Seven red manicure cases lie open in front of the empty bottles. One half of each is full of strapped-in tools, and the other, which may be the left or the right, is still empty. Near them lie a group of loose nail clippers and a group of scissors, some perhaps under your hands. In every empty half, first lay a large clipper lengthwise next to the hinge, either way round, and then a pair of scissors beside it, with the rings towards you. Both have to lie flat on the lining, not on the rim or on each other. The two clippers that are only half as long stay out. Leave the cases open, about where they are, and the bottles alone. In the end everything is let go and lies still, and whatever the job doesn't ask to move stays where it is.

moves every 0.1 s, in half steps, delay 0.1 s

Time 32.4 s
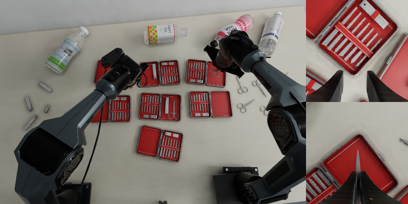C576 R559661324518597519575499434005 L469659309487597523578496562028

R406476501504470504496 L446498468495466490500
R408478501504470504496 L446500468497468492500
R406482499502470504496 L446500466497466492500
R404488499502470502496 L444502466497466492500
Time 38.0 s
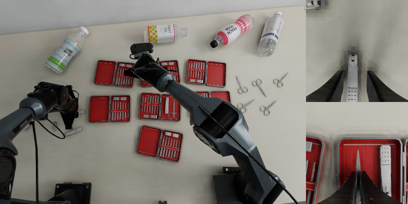C576 R487670323495594535600502509005 L416672281483599497488501599028

R504516494 L500510496
R504514494 L500510494496502500481
R504508494 L500510494496502500481
R502504496 L500508496498502500491
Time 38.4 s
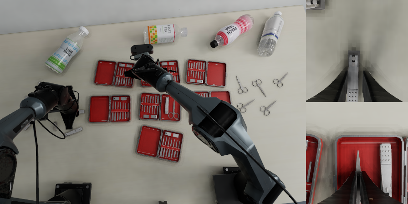C576 R488672322497594533600500509005 L416673280483599497488501599013

L500506496
L500506498
L500506496
R500500500500500500514 L500490496498502500505
R500500500500500500512 L500474496
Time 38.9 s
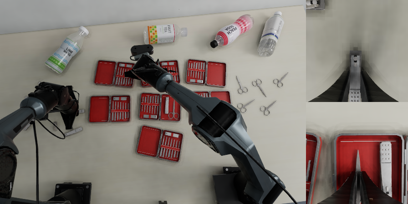C576 R488672322497594533600500509007 L416673280483599497489501599013

R500484500500500500508 L515456493498518498490
R500466500 L531442488496532496490
R526454496500498500500 L545438487498538494490
R551446494498496500500 L557446484498538494490
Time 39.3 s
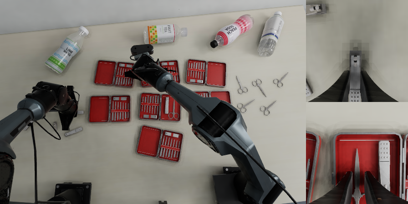C576 R489670321498595532600499509016 L418668279484599497504504600012

R559452492498494500500 L553458484500532494490
R570466497498494500527 L555464484500532494490
R577476494498494502527 L557466482500532494490
R571482493498494502515 L555468484500530494490
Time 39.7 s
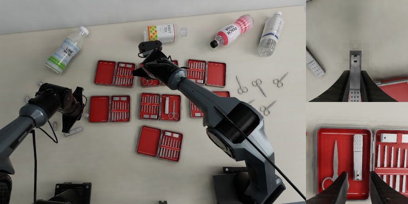C576 R500663319498596529599498513041 L426664276486599499524505597012

R573482493498494502500 L559468482500530496490
R575484493500492502500 L561470482502532494490
R569486493500492502500 L559472482502530494490
R573488493500494502500 L559474482502530494490
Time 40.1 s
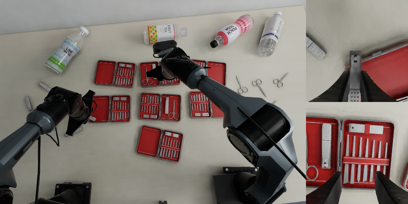C576 R513661317497596526599498516042 L434662274487599500542505591012

R577488492498494502500 L564474481502532494490
R571490491500494502500 L559476482502530496490
R575490491500494502500 L562476480502532496490
R577492492500492502500 L564478481502532496490
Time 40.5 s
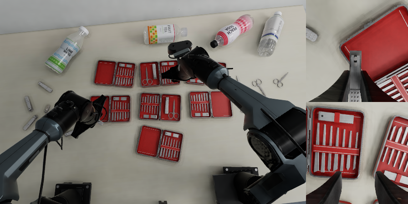C576 R525660315497597524598499519042 L443660271489599503558505581012

R571494493500492500500 L560478480502530494490
R575494493500494500500 L562480480502530494490
R577496492500494500500 L566480479502532494490
R573496491500494502500 L562480480502530494490
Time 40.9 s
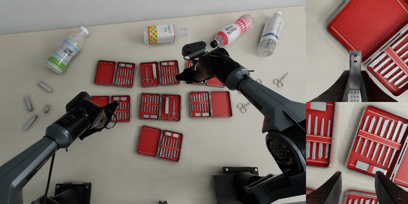C576 R536660313497598522597498523042 L450660268490599504571504570012

R575496491500494502500 L563480483504532494490
R579496490498492502500 L565480483504532494490
R573498491500494502500 L563480485504530494490
R575500489500494500500 L567482487506532494490
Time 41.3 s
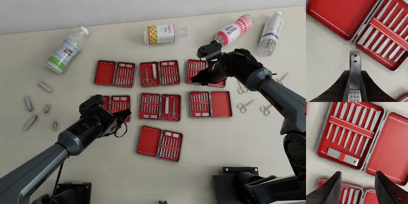C576 R551659311495598519596499527042 L460660264491599505584505553012

R577500488500494500500 L571482489506532494490
R573500491500494500500 L569482491507530492490
R577500492500494500500 L571484491507532492490
R579502490498494500500 L573488489506534494490
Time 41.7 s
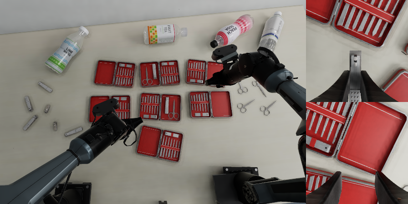C576 R563660309495598517596500530042 L468659260492599507593504537012

R573502487498494500500 L569488493506532494490
R575504485498494500500 L571488493506532494490
R580504482496492500500 L573488493509534493490
R574504481496494500500 L569488493509532493490
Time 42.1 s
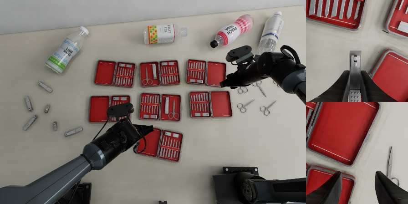C576 R576660308495599516594500533042 L477661257494599508598504519012

R576506481496494500500 L569490493508534495490
R578510482494492500500 L571492493508534495490
R572510481494494502500 L569492495508532495490
R574514481494494502500 L569494495508534495490
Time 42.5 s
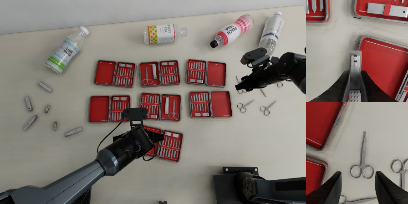C576 R589661306495599514593500536042 L485662255496599511600504501012

R573512485496494502500 L565496495508534495490
R569512489496494500500 L561496494508532495490
R547510493 L548492499507522492490
R536510495498496500500 L536492503507510492490
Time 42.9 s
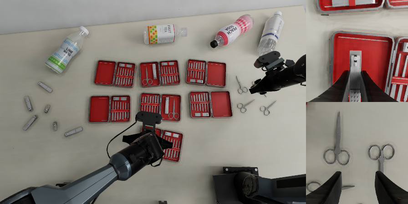C576 R599662304494599512592501539042 L491664253497599512599505485012

R535510492498496500500 L528492506505504492490
R535510492496496500500 L526494506505502492490
R532510494 L524492506505500492490
R526508496 L524492506505500492490
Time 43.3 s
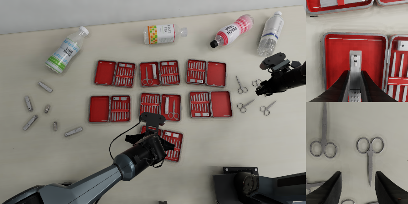C576 R605664303494599510591501541042 L493666253497599513598505481012

R522508496498498500500 L522490504505500492490
R520508495 L522490504505498492490
R520506495 L520490503504498494490
R520506495498498500500 L518492503502498494490
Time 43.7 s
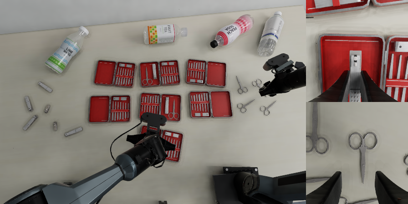C576 R608665303494599510591502542042 L494667253498599514598505481013

R516506497 L518490503502498494490
R510504497 L518488503503498492490
R504504498 L518486503503498492490
R502502498 L518484503503498492490
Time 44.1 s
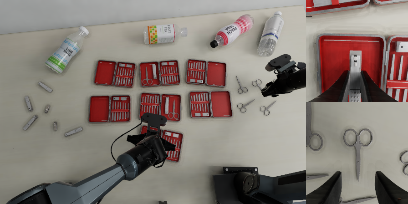C576 R610665302494599509590502543042 L494668253498599514598505480013

R502502498 L516484503502498494490
R504502498 L516484503502498494490
R502502498 L516486503502498494490
L514486503502498494490
L510488503
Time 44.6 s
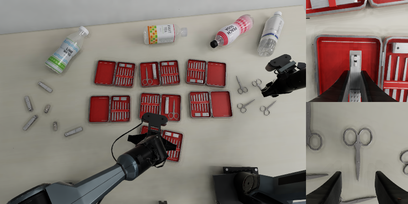C576 R610665302494599509591502542042 L495668253499599514598504481013

L506490502
L504494502
hold
hold
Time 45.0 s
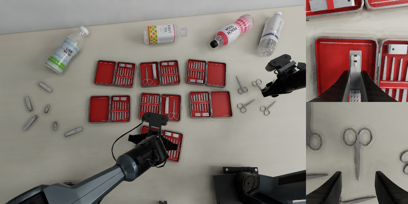C576 R610665302494599509591502542042 L495667253500599515598503481013

hold
R493520514500500500482 L508510499
R488536525500500500482 L514520497500502500490
R488538527500500500490 L514522497
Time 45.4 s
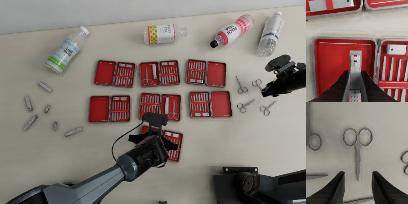C576 R609668302493599507591504542026 L497667253501599515598502481013

R490532525 L506530498
R494526522 L500532498
R497518518 L496528500
R497514514 L494524498
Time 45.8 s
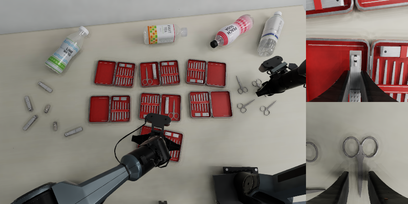C576 R608673304492600506590504543025 L499669253502599515598501481013

R497510512 L492518497
R497508510 L490518497
R497508510 L490516497500502506490
R497510510 L490516497500502506490
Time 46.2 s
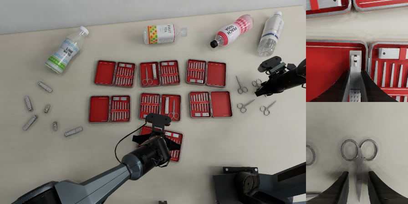C576 R608674305493600506590504543025 L499670253503599515598500481013

R497510510 L488516497500502506490
R497510510 L490514497
R497510508504500500482 L490512497498502504514
R497510508504500500482 L492510495498502504506
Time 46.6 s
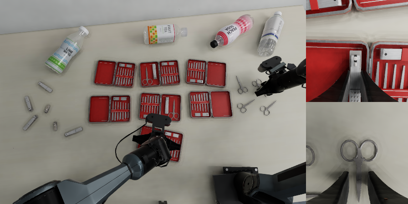C576 R609674305493599508590503543015 L499671253501599515598502481014

R494510504500500500492 L494506498
R494510498 L496504498
R494510498
R494510498
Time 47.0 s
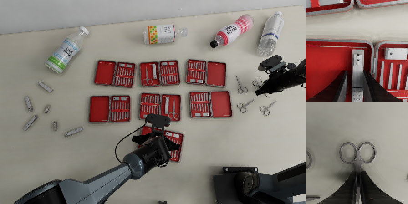C576 R609674306494599509591502542006 L498672253501599515598502481018

R494510498
R494494498 L498484500
R494478500 L500466500
R494480498 L500468500
R496480500 L502472502
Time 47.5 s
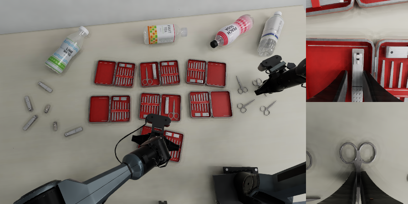C576 R608673306493599508591503542006 L497670253500599515598503479018

R498482500 L506480502
R498482502 L506482502
R500482502 L506484502
R500484502 L506482502
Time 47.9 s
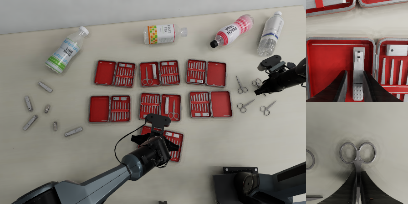C576 R608673306493599508591503542006 L497669253500599515598503479018

R500486502 L506486502
R500490502 L504492502
R500494500 L502496502
hold
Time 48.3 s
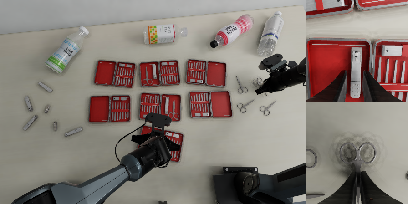C576 R608671306493599508591503542006 L498668253501599515598502480018

R500500500500500500506
hold
R485486491500484498490 L486488501500506500500
R467470484500468498495 L474476502500512500500
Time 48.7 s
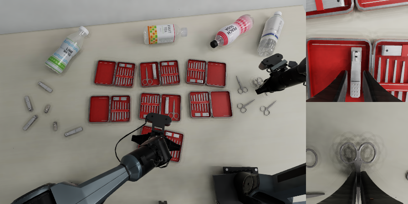C576 R608671306493599509590502543005 L498667253501599515598502479018

R446464474498456496495 L458474501498518502510
R432470465496450496495 L446482498498518504510
R427480459494448498495 L438490496496518506505
R425484456494448498495 L438492496498518506500
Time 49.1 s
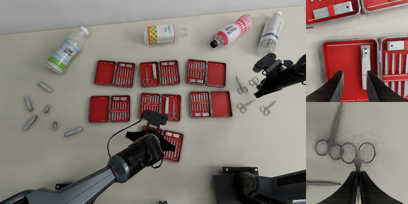C576 R598664303494600508577500564005 L492662254503599515595501470028

R425488456494450498495 L438496498498518504500
R423490456496452498495 L440496498498518504500
R423492456496452498495 L440500498498518502500
R423494456496452498495 L442500498498518502500
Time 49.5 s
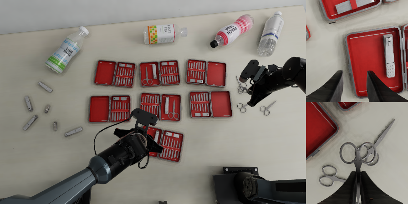C576 R586661297494600505557499582005 L482660254503599513592503461028

R425496456496452498495 L442502500498518502500
R425498456494452498495 L446502500498518500500
R425498454494454498495 L446502502498518500500
R425500454494454498495 L446504500500518500500
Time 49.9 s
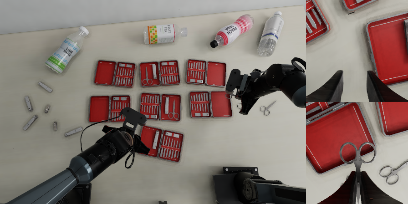C576 R573659292495600503533499594005 L473659255503599511588502452028

R425500454494454498495 L446504502500518500500
R425502454494454498495 L448504502500518500500
R425502454494454498495 L448504502500518498500
R427502455494454498495 L446506500500518498500
